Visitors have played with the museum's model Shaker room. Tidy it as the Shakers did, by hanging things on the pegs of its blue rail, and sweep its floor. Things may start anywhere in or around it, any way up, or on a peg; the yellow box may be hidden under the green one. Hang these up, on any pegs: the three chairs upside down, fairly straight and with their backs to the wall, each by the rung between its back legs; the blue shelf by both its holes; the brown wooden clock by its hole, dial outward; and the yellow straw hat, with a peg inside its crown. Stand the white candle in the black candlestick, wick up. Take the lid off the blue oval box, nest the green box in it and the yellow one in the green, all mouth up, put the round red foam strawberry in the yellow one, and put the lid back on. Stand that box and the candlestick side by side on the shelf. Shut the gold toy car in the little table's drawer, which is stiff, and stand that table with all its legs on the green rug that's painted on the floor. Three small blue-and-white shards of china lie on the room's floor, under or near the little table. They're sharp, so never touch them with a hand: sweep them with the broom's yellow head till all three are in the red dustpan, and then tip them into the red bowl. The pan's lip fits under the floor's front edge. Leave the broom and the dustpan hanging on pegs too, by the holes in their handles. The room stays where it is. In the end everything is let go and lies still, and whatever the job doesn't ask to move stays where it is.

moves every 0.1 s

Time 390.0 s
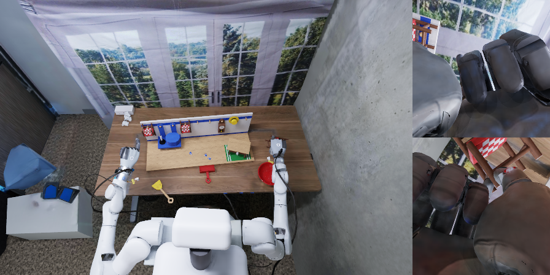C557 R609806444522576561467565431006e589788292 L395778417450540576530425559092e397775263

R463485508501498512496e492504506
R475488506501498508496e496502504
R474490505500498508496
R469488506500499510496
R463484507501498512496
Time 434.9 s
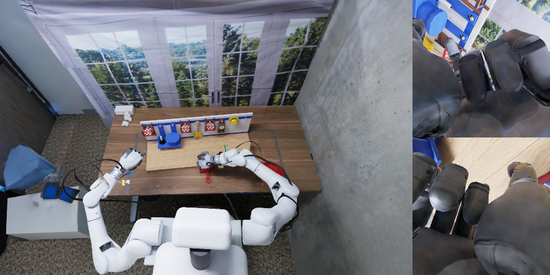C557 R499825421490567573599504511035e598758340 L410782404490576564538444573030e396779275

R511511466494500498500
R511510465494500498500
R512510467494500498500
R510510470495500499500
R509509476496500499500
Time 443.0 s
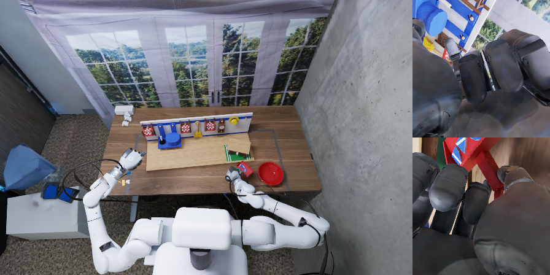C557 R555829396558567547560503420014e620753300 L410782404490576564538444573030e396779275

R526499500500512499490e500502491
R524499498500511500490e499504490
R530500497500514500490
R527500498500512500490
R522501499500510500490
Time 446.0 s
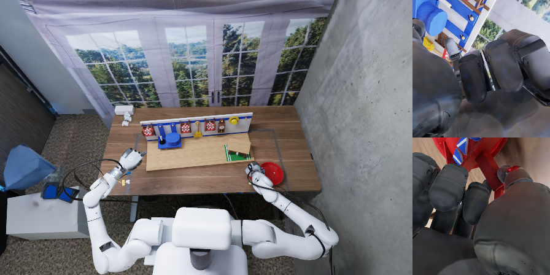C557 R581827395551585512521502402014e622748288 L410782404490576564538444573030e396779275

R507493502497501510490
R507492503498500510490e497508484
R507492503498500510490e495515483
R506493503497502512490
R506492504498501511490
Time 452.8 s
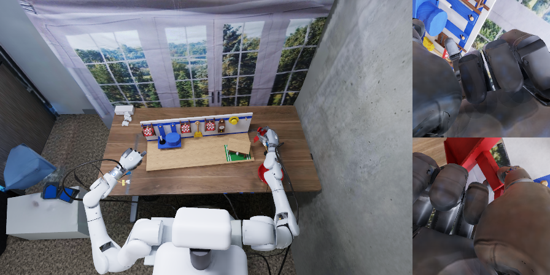C557 R591802463463564568420516442013e595780309 L410782404490576564538444574030e396779275

R468498519502517508490
R467498517502517508490
R466496516502516508490
R469498514501515508490
R478498510500510505490
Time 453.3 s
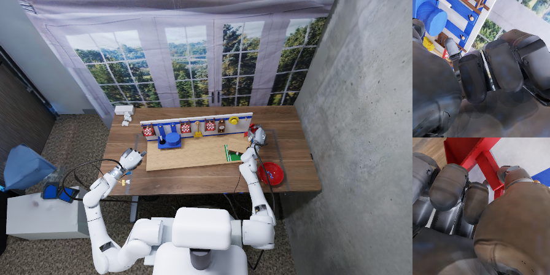C557 R578802470478559578405506468013e574788320 L410782404490576564538444574030e396779275

R482497509500508504490
R487497509500509504490
R484497509499508504490
R487497508499507503490
R491496506500504502490
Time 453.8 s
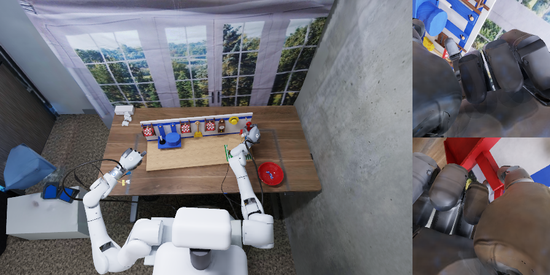C557 R573802474486558580402500482013e561786328 L410782404490576564538444574030e396779275

R493497505500504502490
R495498506500505502490
R493497508500505503490
R494497508499506503490
R496497506499504502490
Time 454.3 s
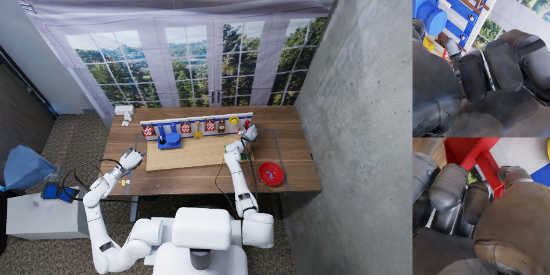C557 R571802476491559580400497491013e554784333 L410782404490576564538444574030e396779275

R497497503
hold
hold
hold
R499499504
R498499507
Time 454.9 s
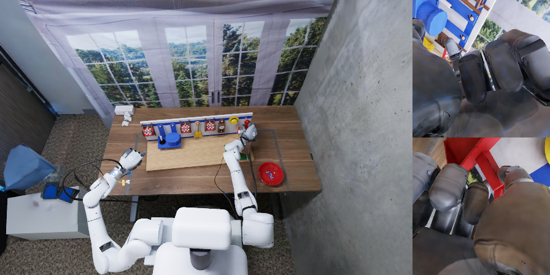C557 R571802477491559580400496492013e553783335 L410782404490576564538444574030e396779275

R498497508
R498497507
R498498508
R498499508
R498498509
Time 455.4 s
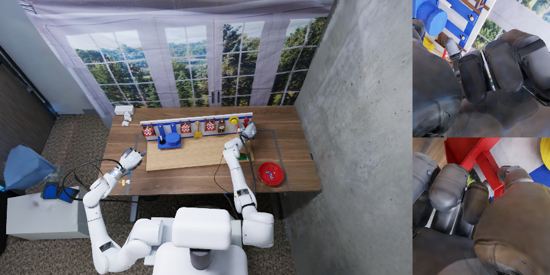C557 R570801480491559580400496492013e552780338 L410782404490576564538444574030e396779275

R499498507
R499500506
R499502507
R499504507
R500503504
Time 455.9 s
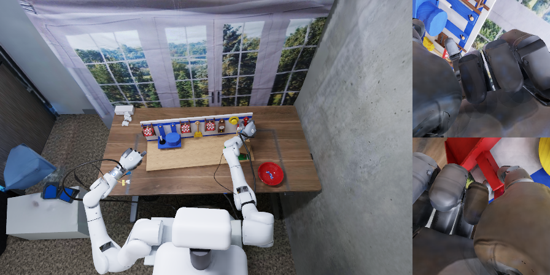C557 R570802483491559580400496492013e552778340 L410782404490576564538444573030e396779275

R499500502
hold
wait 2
R500500501500499500514
R500500501500499500513
R500499500500500500510
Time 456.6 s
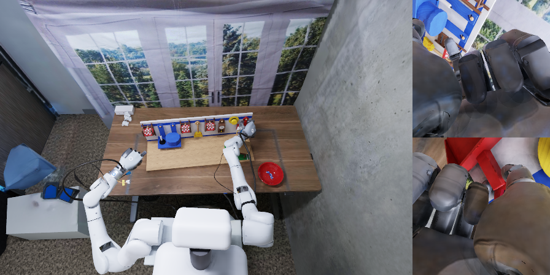C557 R570802484491559580400496491021e552778341 L410782404490576564538444573030e396779275

hold
hold
hold
R500501497500500500514
R500502495500500500514
R502498488500500500507
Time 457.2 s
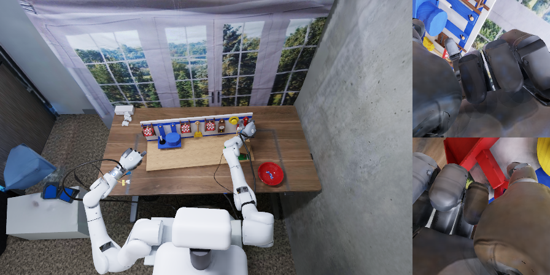C557 R570802482490559580400496491034e553779339 L410782404490576564538444573030e396779275

R503492482
R505486477501499497500
R505485475501497495500
R510487473502493491500
R515487472504490487500
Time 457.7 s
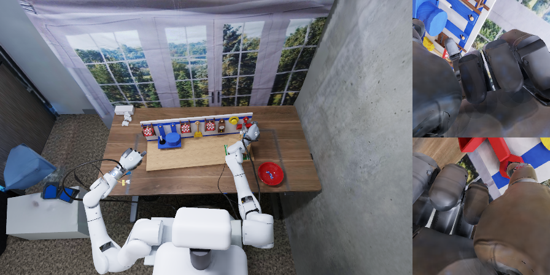C557 R573793471491557582401505485034e560786328 L410782404490576564538444573030e396779275

R519489470503490485500
R518490470502490486500
R511494480501493491500
R512494480501493490500
R515488476502491488500
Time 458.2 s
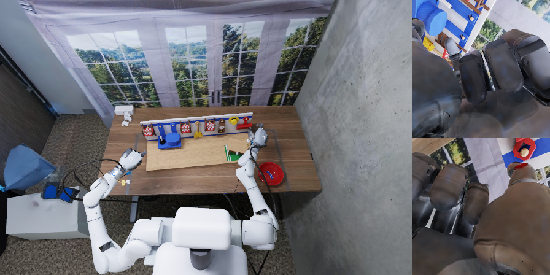C557 R580787460490556582408526471034e579788313 L410782404490576564538444573030e396779275

R516492480501495490500
R515493480500495490500
R515488476500492488500
R516490480500494490500e533485476
R515491479500494490500e532482476
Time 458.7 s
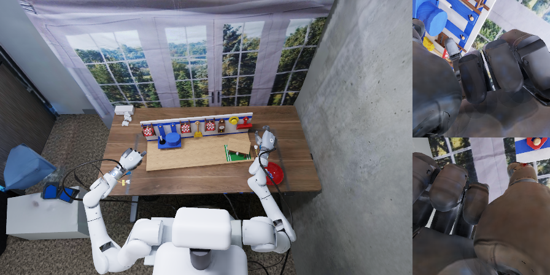C557 R587782450491557581418541461034e595783300 L410782404490576564538444573030e396779275

R515487475500492487500
R514490480500495489500
R513491479499495489500
R513489475498493488500
R514489480499495490500
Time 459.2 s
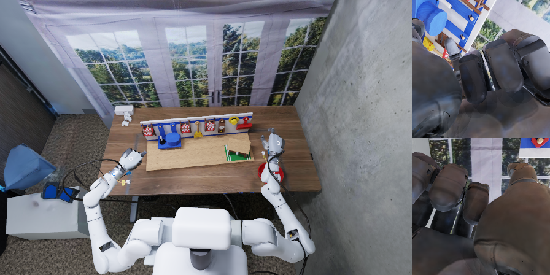C557 R593775439493559580432556453034e608772287 L410782404490576564538444573030e396779275

R512492482499496491500
R510493483499496491500
R510492484499496491500
R508494486498497493500
R505497492499498496500
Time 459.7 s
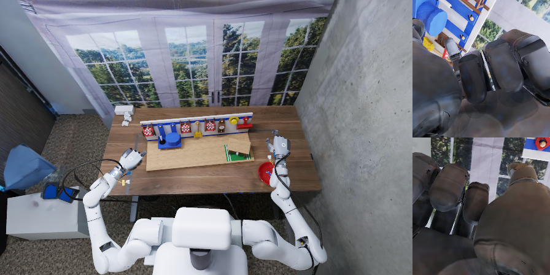C557 R598770432496561579442563448034e613763278 L410782404490576564538444573030e396779275

R505494489499497494500
R509491483499496490500
R507494488499497493500
R503501495
R500502499
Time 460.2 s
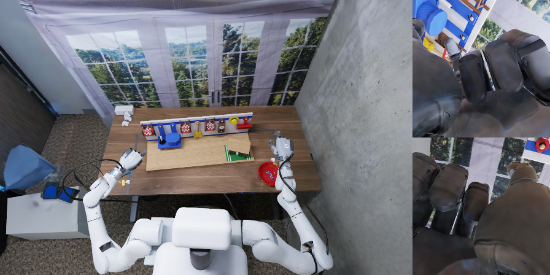C557 R600767427498562578450567445034e615759273 L410782404490576564538444573030e396779275

hold
hold
R499502500
R499502500
hold
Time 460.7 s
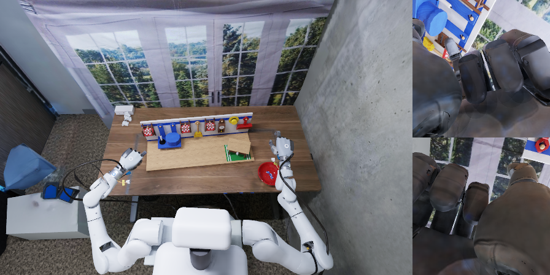C557 R600767427498562578450567445034e615758273 L410782404490576564538444573030e396779275

hold
hold
hold
hold
hold
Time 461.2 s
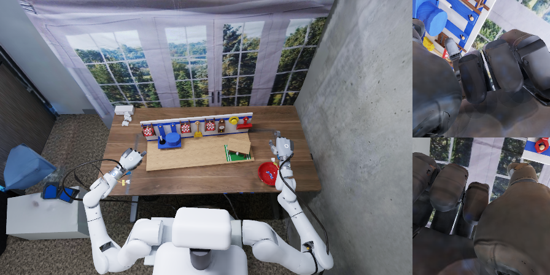C557 R600768427498563578450567445034e615758273 L410782404490576564538444573030e396779275

hold
hold
hold
hold
